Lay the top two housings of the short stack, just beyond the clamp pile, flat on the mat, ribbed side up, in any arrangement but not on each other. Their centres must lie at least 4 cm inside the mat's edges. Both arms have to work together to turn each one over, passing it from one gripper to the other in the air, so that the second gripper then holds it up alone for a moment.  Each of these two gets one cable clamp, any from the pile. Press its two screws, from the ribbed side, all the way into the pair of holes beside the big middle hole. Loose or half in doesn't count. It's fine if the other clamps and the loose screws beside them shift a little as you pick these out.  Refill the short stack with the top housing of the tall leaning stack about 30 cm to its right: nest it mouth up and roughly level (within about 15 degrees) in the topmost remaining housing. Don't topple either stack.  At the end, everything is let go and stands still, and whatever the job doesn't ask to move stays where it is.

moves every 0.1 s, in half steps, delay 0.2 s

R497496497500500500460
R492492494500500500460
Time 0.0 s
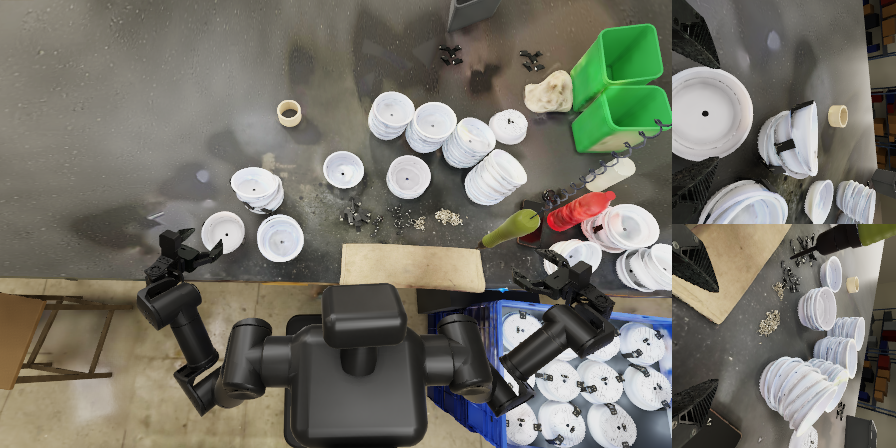C573 R645765312458557570585498553095e605751218 L400773333530560574593499464095e422756218

R494494493500500500460e506488478
R499498496500500500460e507488479
R501504496498500499460
R498500501500500500468
R498500501500500500481
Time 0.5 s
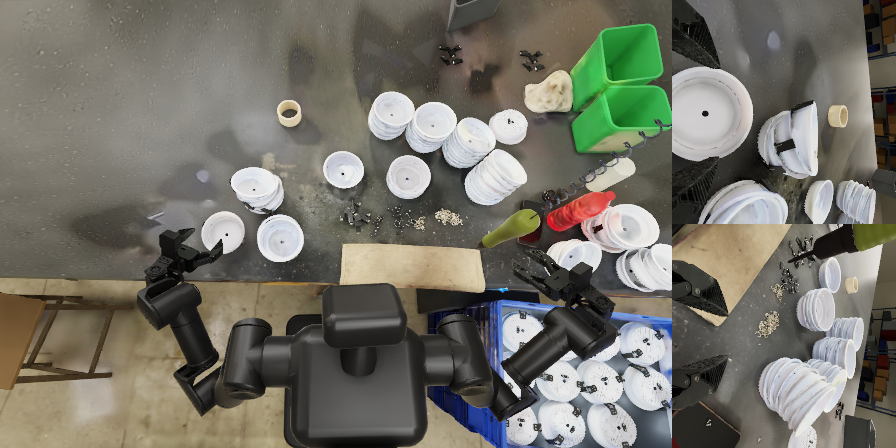C573 R644764311458557571585498553035e606750216 L400773333530560574593499464095e422756218

R498500501500500500493
hold
hold
hold
R497510497496498495500e498498494
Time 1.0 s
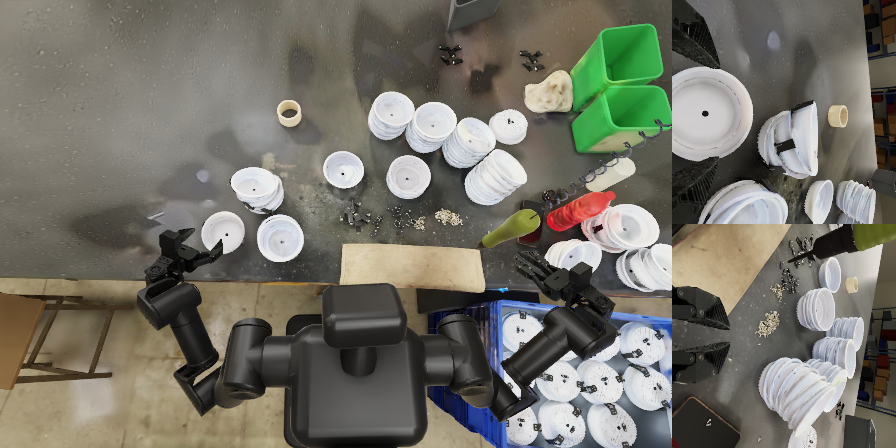C573 R644764311458557571585497553016e605750215 L400773333530560574593499464095e422756218

R490534492488496480500e493496481
R479560485482490464500e485492461
R465576477478482450500e478486442
R450582468475476440500e470480429
R428574466479466437500e466472420
R406556466487458439500e462462415
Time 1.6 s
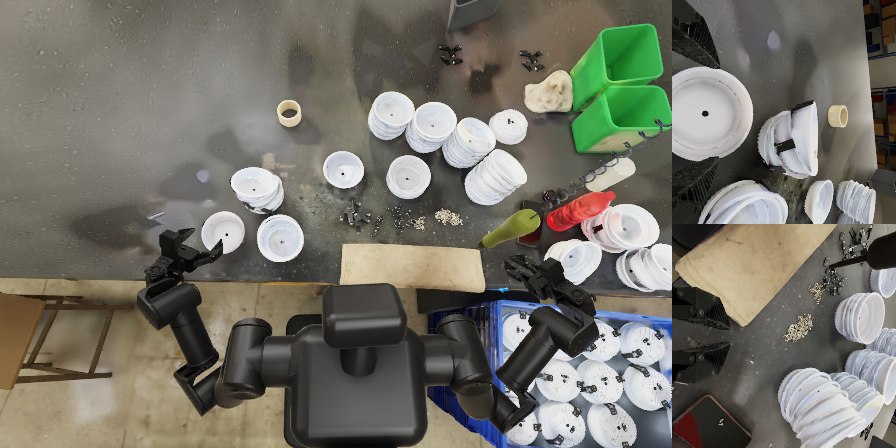C573 R641777308474576560577479560016e602748207 L400773333530560574593499464095e422756218

R390536468493454444500e460454414
R376518470497452453500e459448420
R371500475503454464500e464448429
R382490479505460474500e467450441
R406486482506470484500e474460457
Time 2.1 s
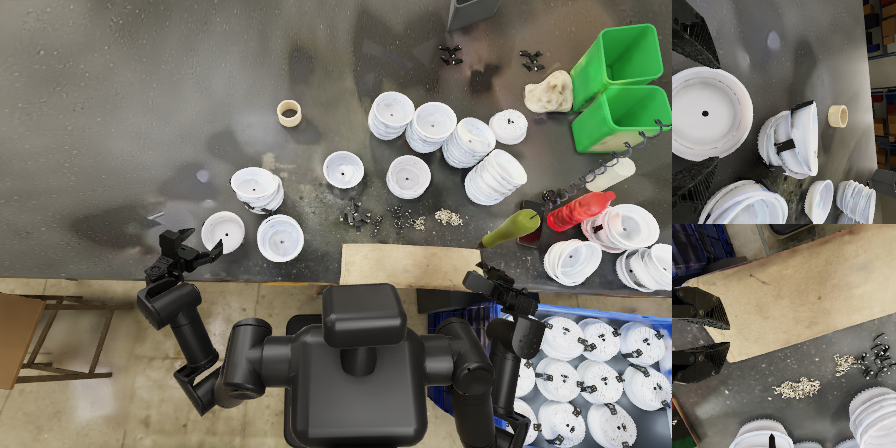C573 R614785302500586551525450583016e593738187 L400773333530560574593499464095e422756218

R442490487504482491500e484474473
R475498492499492498500e495488489
R493502496
hold
hold
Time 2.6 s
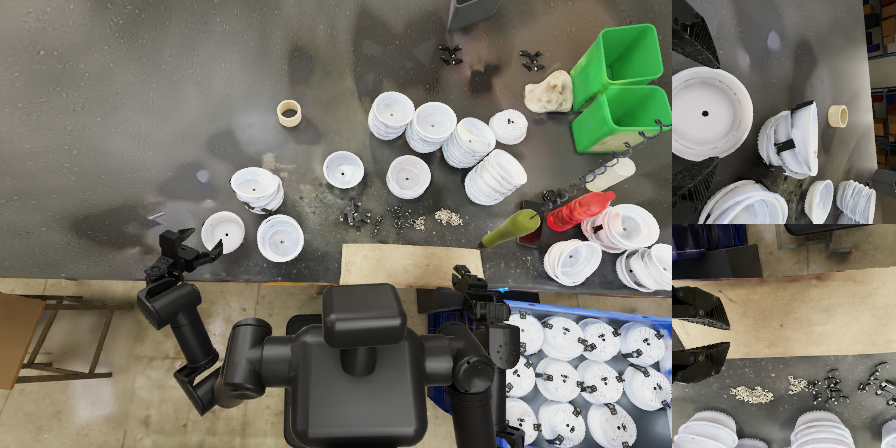C573 R600783300498584554509447584016e588732180 L400773333530560574593499464095e422756218

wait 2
R496502507499498498500e500508506
R474506526498492494500e505530526
R443508551497482490500e512556553
R420500572501474487500e519572578
R414486586503470481500e523578597
